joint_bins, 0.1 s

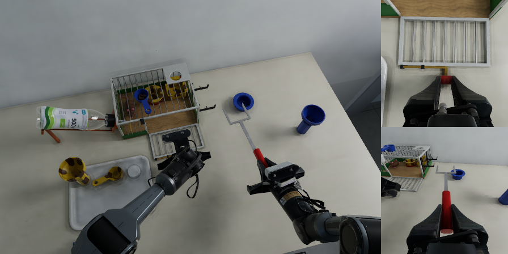R joints -16 94 -5 -24 -58 3, 299 -310 104, 90 10 -42, 12 -99 1, 18. L joints -51 146 -119 20 56 -63, 395 -83 20, 40 1 -92, 4 -100 0, 22. Camera 68 -40 864, 46 -10 -88, -21 -98 0

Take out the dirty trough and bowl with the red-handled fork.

128 128 128 128 128 128 9 128 128 128 128 128 128 22
